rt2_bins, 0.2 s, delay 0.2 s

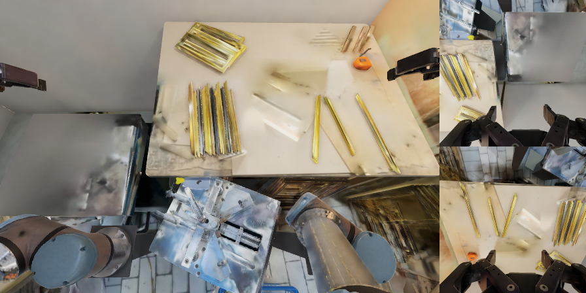R 397 -439 432, 42 5 -91, -3 100 4, 88. L 369 447 423, 46 0 -89, -1 100 0, 88. Camera 72 9 764, 40 -2 -92, -1 -100 1

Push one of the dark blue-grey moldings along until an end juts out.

0 175 145 123 131 142 130 0 128 128 128 128 128 128 0
